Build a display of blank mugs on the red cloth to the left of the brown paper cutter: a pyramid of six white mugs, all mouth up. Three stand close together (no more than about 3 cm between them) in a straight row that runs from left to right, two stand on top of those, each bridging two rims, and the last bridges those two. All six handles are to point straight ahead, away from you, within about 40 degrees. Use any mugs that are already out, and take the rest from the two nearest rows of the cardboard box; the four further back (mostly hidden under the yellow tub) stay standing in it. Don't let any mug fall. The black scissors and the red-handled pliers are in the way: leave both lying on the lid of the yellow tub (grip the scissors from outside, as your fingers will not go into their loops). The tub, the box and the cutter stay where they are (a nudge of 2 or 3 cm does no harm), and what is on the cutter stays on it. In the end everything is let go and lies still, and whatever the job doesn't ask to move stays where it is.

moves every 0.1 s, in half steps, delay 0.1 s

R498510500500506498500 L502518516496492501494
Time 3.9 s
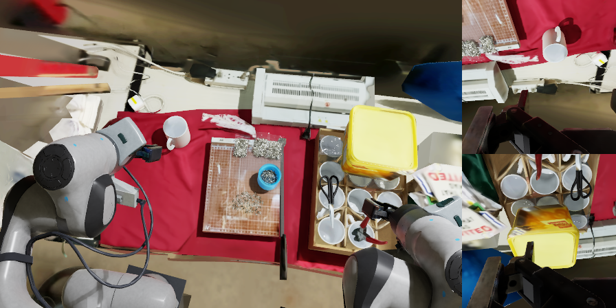C568 R591709303512588547403499526088e539668162 L442708342513587547403502523088e422666194

R497520503501514498500 L505536532490484502494
R495536505501526496493 L508556550486474503488
R495546505503534493493 L507570564482468504494
R497556505504542491488 L505576573481464505487
R499558504504544489495 L504576577481462505493
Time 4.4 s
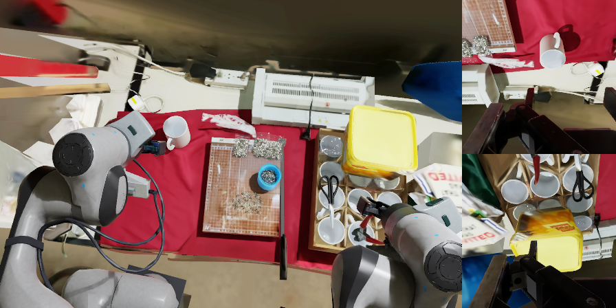C568 R589713304517588545406500535081e537668163 L443716347508590543401503513076e425660200

R500558502505546488491 L504570579480462503486
R500558502505544488495 L507566581480462503493
R500556502505544488490 L509566580482464500487
R501554504504544491495 L509566582482464500493
R501554506504544491491 L509566580481464498487
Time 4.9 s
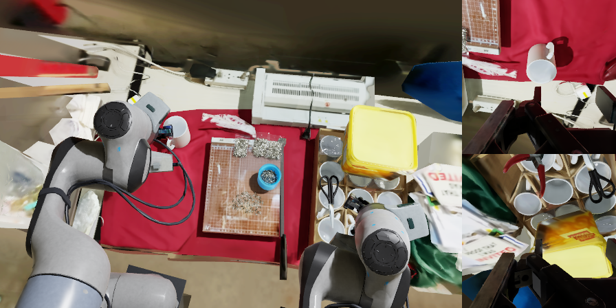C568 R587724305534586538419506558069e526668167 L444731358499595532401502490059e433646221

R500554508504544493500 L509566580483464498493
R500558510504544493491 L507566583483464498486
R501560512503544495495 L507566583483464498493
R505564513503542495491 L507568583483464498487
R510566514503542495495 L505568583483464498493
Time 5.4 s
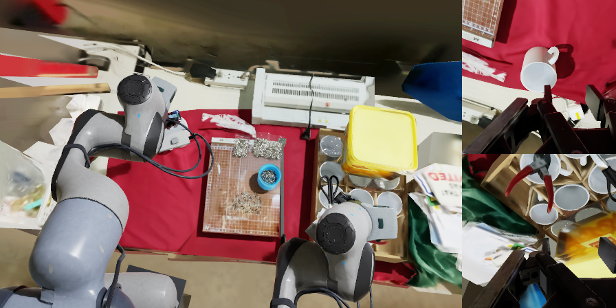C568 R586736305550582526440511579057e516666176 L447745371496598518406502466042e437640248

R516568515503540495492 L505570583483466498487
R520566516503538497500 L504568579483466496493
R516546517502528500500 L502548561487476499493
R518538516502524501500 L500540553489478498492
R517532519505520503500 L500532545490480500493
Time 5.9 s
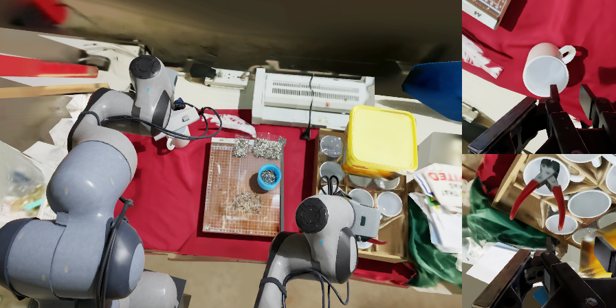C568 R589746305558580515457514589049e510662189 L449757382498600508413502450029e437641269

R517530519504518501500 L501526539490480500493
R514524517504514501500 L500520533492484500500
R512520516502512501495 L499518529494486499495
R511516514502510501495 L498516525494488501495
R510514514504510499495 L497514521494488501495
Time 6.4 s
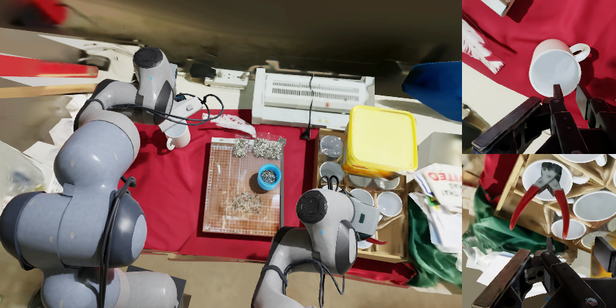C568 R592752306559580511465514593047e508659197 L450763388499600504419502442019e436644280

R510512514504508499500 L498510519494488501500
R510512514504508499500 L498508519494490501500
R511510514504508499500 L498508519496490499500
R511510514502508500500 L498510519496490499500
R510506514502506500500 L497506513496492501500
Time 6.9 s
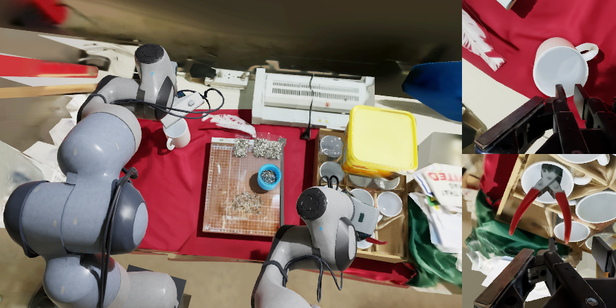C568 R594754306560579508470513594044e507658202 L450767391500600501422501437016e436646285

R507504513 L498502509496494501500
R505500513 L497498507
R503500512 L497494505
R503498512 L497492503
R505498511 L497494503
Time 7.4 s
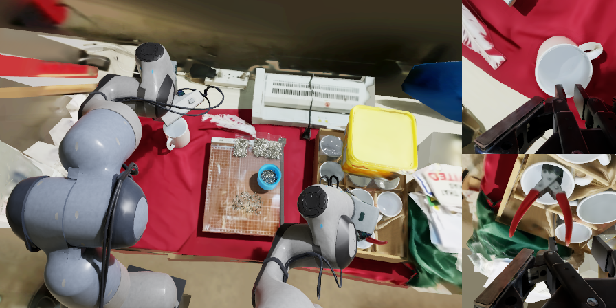C568 R594755306560580507471513595044e507658204 L450768392501600500423501436016e436647287

R505498511 L497494503
R504500507 L499498502
R501500504 L498500500
hold
hold
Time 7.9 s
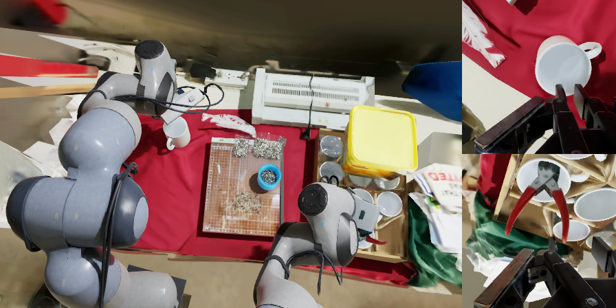C568 R595755308560579508471512595044e508657205 L450767392500600500424500435016e436647287

hold
hold
hold
hold
R510518498500502498500 L501522498
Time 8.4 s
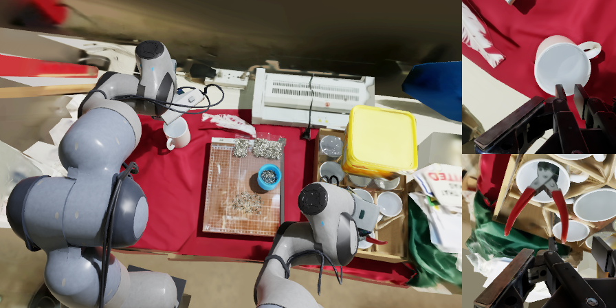C568 R595755308560580508471512595044e508656206 L450767392500600499424500435016e436647287

R518540500500504498500 L501546494
R531560501498506499500 L502572491
R541574499496506499500 L504590491
R540572497497506503500 L504594493
R536564498 L503590495
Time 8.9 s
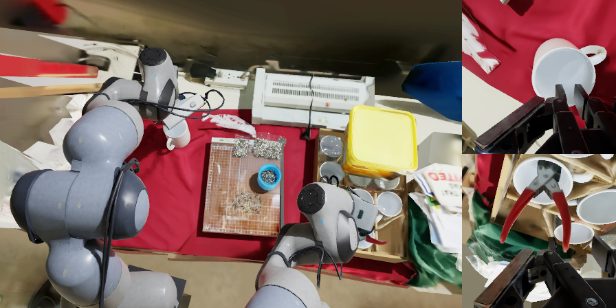C568 R599763309563577505474514596044e508655216 L450778391500600498424499435016e436649292

R528548497 L501574498
R522536499 L500560500
R512522499 L498536499
R506512501 L498518499
R502506500 L496504499
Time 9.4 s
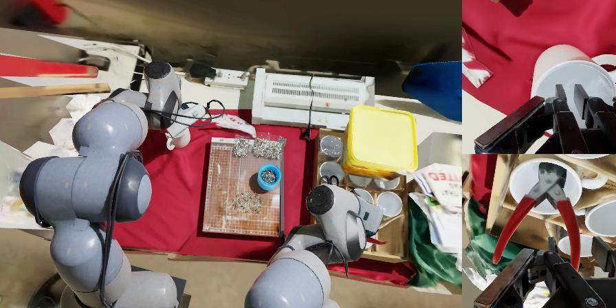C568 R603769308561579504475514596044e510653226 L451789391500600498424499435016e435653298

L496498499
L496496499
L496496499
R502502500500500500460 L495498497504500501540
R502502500500500500460 L496498493502500501540
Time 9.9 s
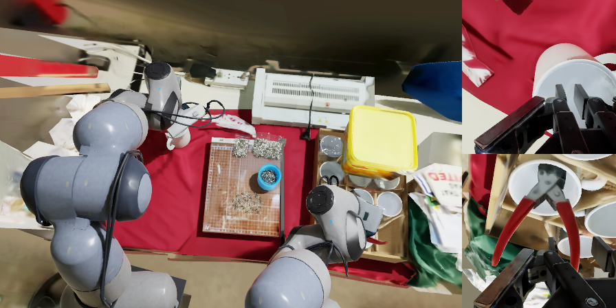C568 R603770309561579504475514596044e510653227 L450789392501600499424500435017e435653298

R502502500500500500460 L498498492502500501540
R502500500500500500471 L498494492500500500534
R500500500500500500486 L499492494500500500524
R500500500500500500488 L499494496500500500523
R500498500500500500488 L500494498500500500523
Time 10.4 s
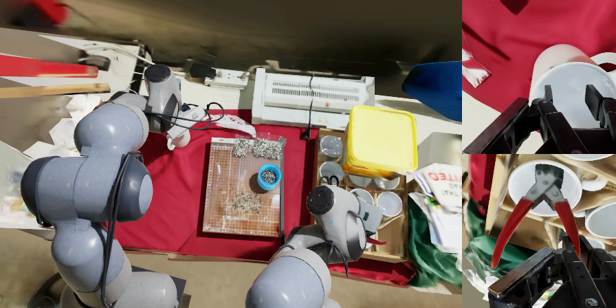C568 R604770308561579504475514596013e510653227 L450790390500600499424500435041e436653298

R500498500500500500488 L500494502500500500523
L501494504500500500523
L501494504500500500523
L500496502500500500523
L500498502500500500523
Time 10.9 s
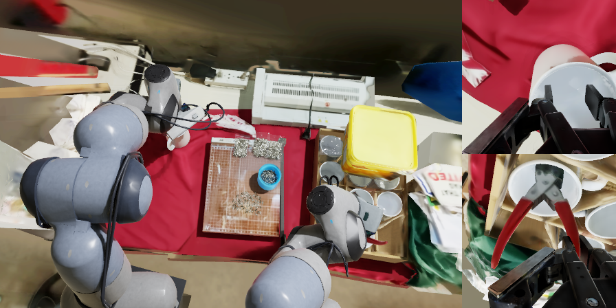C568 R604770308561579504475514596013e510653226 L450789390500600500424500435041e436653297

R500478500 L500492502500500500523
R500458500 L500488500500500500523
R500430500 L500482500500500500523
R498408499 L500480500498500500523
R497414497 L501484498498500499523
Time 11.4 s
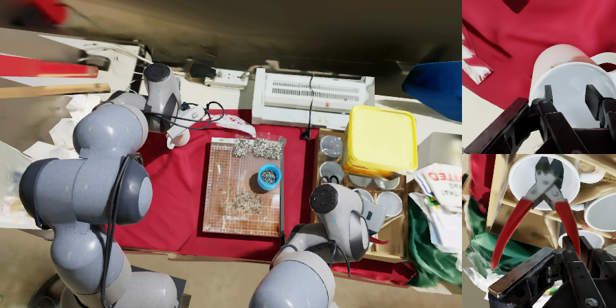C568 R604766309560580505476512596013e511653224 L450787391500600501424500435041e436652296

R497402497497496495490 L501482496498500499523
R499392494499498494490 L501480498498500499523
R500402490498498492490 L503482497498500499523
R500408498496502509490 L503480497498500499523
R499418504493504524490 L503478497498500499523
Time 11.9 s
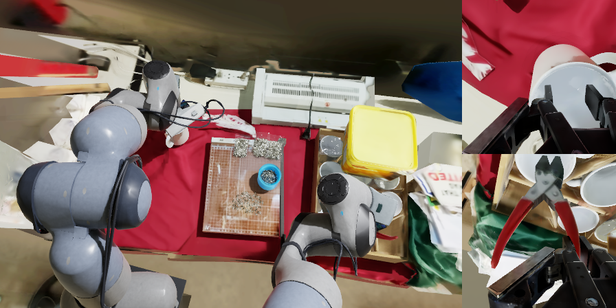C568 R604753310559581504476513596013e513652215 L449784391499600501424500435041e436651294

R499434513491506541490 L503484497498500499523
R498450525490508552490 L505490497497500497523
R492472535492508560490 L506496499497500497523
R487488542491508564490 L506500499497500497523
R488494546493508567490 L506500499497500497523
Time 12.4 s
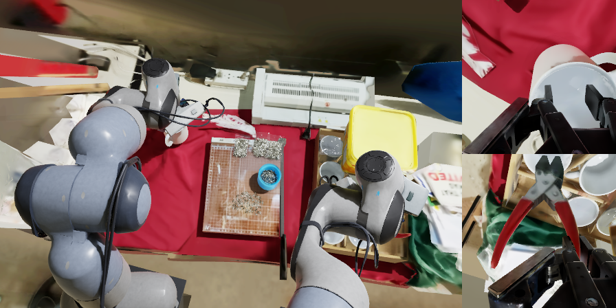C568 R607741311539592497481512598013e522647216 L449782391499600501424500435041e436650293

R491494547495508567490 L506500499497500497523
R491488549497510566490 L506500499497500497523
R489484548499510566490 L506500501497500497523
R485480549501510566490 L505500503500502498523
R483476549503508563490 L505500503500502498523
